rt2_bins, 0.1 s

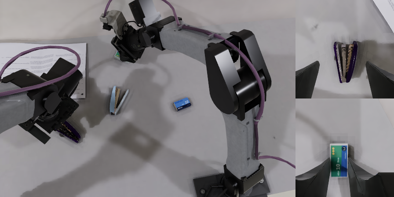R 464 -68 19, 34 57 -75, 85 -52 -1, 27. L 245 150 45, 23 25 -94, 71 -71 -2, 78. Camera 7 -7 715, 38 -15 -91, -18 -98 8

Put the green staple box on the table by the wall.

0 128 128 127 128 128 128 255 128 128 128 128 128 128 28
